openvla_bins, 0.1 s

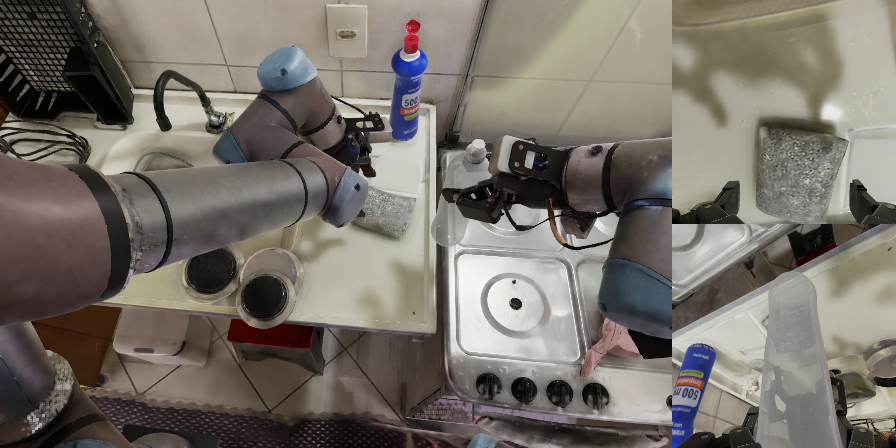R 184 -66 634, -58 -7 81, -60 72 -36, 60. L 58 -55 816, 44 53 73, 28 -85 45, 88. Camera 835, -5 -48 -88

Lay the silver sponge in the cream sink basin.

128 128 128 128 128 128 60 128 128 128 128 128 128 255
